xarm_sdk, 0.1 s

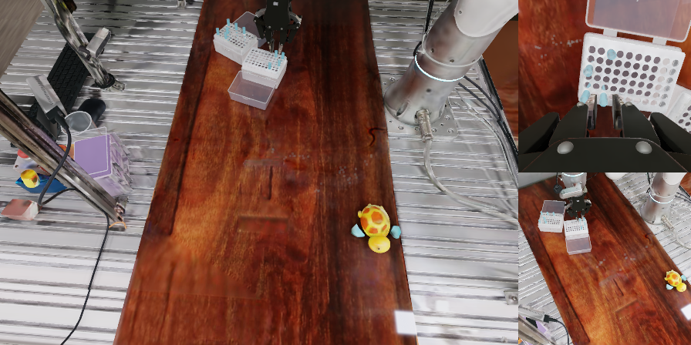R 405 -113 89, 0 0 -100, 99 -16 0, 16. Camera 399 597 691, 4 -45 -89, -100 -7 0
arm.set_servo_cartesian([405.1, -113.1, 89.2, 180.0, 0.2, 81.0])
arm.set_gripper_position(145)

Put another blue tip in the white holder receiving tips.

arm.set_servo_cartesian([403.0, -113.1, 77.6, 180.5, 0.2, 81.0])
arm.set_gripper_position(146)
